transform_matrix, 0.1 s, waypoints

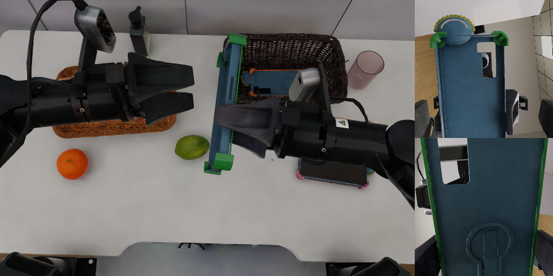R 191 -23 458, 15 99 -3, 16 -5 -99, 80. L 227 30 480, 14 -99 0, -18 -3 98, 99. Camera 3 1 907, 35 0 -94, 2 -100 1
right matrix: 0.976 0.162 0.146 0.191 -0.139 -0.053 0.989 -0.023 0.168 -0.985 -0.029 0.458; gripper: 0.080
left matrix: 0.973 -0.184 0.137 0.227 0.134 -0.029 -0.991 0.030 0.186 0.983 -0.004 0.480; gripper: 0.099

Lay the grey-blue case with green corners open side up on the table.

right matrix: 0.975 0.188 0.121 0.179 -0.121 -0.011 0.993 -0.025 0.188 -0.982 0.012 0.473; gripper: 0.039
left matrix: 0.973 -0.186 0.137 0.228 0.134 -0.028 -0.991 0.031 0.188 0.982 -0.002 0.480; gripper: 0.100
